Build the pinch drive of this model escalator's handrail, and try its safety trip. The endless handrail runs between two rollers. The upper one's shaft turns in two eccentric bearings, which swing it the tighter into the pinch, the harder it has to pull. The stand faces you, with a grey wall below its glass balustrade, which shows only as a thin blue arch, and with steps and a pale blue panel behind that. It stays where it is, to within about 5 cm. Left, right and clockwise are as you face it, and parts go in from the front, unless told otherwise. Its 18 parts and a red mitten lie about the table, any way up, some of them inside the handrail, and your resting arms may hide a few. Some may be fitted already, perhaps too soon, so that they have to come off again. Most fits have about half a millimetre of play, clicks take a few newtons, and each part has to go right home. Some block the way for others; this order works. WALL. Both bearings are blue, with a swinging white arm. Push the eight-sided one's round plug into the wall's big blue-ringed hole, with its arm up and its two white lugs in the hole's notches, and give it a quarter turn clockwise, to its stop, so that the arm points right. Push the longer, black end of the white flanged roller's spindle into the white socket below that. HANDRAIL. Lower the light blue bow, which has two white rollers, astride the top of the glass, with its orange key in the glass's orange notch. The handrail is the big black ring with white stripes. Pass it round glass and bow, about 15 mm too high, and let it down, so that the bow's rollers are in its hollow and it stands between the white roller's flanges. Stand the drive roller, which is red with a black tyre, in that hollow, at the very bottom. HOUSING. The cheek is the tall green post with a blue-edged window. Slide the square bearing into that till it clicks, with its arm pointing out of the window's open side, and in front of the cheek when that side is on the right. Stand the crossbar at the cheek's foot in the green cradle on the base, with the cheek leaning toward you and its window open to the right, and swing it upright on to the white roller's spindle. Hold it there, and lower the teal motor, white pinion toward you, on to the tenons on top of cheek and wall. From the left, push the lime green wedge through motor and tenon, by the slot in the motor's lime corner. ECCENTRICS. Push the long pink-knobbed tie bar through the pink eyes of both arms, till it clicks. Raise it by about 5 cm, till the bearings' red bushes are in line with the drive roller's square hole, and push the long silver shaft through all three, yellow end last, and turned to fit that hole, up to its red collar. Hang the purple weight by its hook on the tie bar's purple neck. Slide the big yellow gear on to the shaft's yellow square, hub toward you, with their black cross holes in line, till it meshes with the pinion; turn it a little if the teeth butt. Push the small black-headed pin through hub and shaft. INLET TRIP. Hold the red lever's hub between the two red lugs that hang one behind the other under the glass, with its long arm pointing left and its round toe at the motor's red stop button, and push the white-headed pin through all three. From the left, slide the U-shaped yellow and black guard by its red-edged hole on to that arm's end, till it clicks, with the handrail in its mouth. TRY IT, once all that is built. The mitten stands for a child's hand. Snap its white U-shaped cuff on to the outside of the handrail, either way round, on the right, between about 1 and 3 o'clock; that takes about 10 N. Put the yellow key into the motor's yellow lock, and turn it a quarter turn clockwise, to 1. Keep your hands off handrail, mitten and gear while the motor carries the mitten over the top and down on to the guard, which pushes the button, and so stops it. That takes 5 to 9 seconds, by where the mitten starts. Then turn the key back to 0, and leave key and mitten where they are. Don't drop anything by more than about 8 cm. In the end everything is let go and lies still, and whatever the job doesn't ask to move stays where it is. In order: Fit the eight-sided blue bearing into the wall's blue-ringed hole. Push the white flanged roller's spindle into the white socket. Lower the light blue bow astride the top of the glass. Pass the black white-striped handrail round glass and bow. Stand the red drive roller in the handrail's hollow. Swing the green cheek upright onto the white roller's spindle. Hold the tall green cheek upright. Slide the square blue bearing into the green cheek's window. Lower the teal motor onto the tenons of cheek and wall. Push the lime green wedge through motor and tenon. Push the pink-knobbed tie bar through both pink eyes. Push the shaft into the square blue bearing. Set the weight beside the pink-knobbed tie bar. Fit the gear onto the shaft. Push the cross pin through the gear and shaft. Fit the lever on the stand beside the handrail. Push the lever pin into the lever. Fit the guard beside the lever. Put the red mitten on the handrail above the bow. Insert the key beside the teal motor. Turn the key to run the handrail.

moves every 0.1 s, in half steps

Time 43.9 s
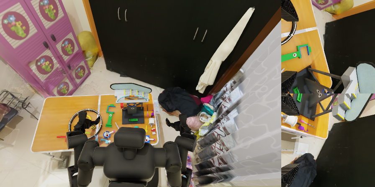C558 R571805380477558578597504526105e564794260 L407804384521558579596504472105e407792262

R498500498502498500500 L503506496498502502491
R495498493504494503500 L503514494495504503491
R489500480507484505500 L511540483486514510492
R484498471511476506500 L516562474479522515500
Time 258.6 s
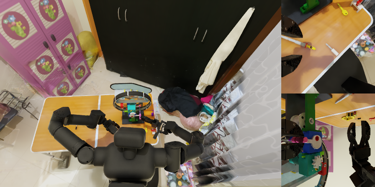C558 R505830389410500543500400501013e599771313 L452851363530595497434518427040e377730339

L541562496506544539500
L535554495505538535500
L533546499506534529500
L519532497503522519500
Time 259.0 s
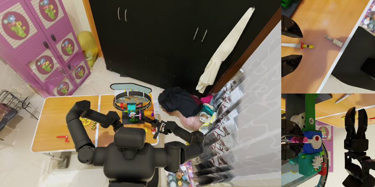C558 R505830389410500543500400501013e599771313 L459861362506600496415503448040e398733355

L510520498500510510500
L500510500
hold
hold
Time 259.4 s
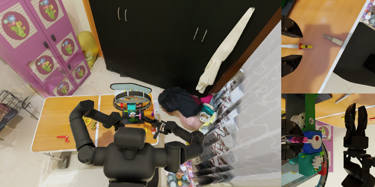C558 R505830389410500543500400501013e599771313 L460863362502600496413500450040e403735357

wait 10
L500516500
L500534498
L503554494
L501568494
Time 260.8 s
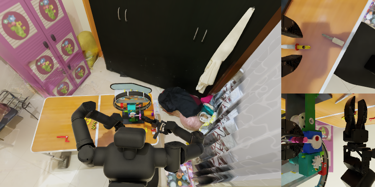C558 R505830389410500543500400501013e599771313 L460871362503600496414500450040e405740357

L499544494
L499532494
L502536498
L501532496
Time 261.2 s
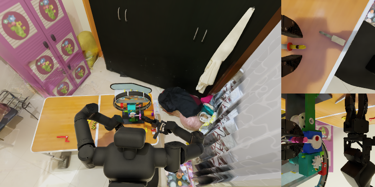C558 R505830389410500543500400501013e599771313 L460878361502600496414500450040e408746356

L498520498
L500508500
hold
L500502498500502500460
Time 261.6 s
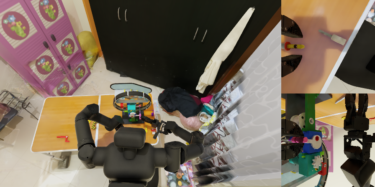C558 R505830389410500543500400501013e599771313 L460880361502600496414500450035e409747356

L500502498500502500460
L500500500500502500471
L500500500500500498491
L500500500500500500491
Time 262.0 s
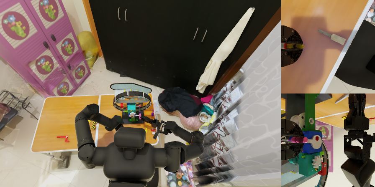C558 R505830389410500543500400501013e599771313 L460880361503600496413500450010e409747356

L500500500500500500491
L500488500
L500478502
L499448504
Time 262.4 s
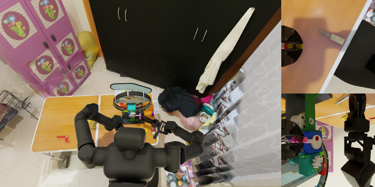C558 R505830389410500543500400501013e599771313 L460877361502600495413500450010e407745356

L497426504
L501428508
L503440509
L501466504
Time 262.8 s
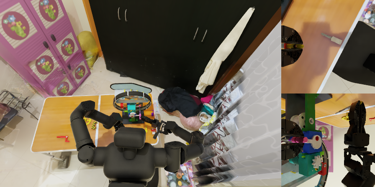C558 R505830389410500543500400501013e599771313 L460865361502600495413500450010e403736357

L501488504
hold
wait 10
R500496502 L505504497503502496491
R500494500 L509506495503504490491
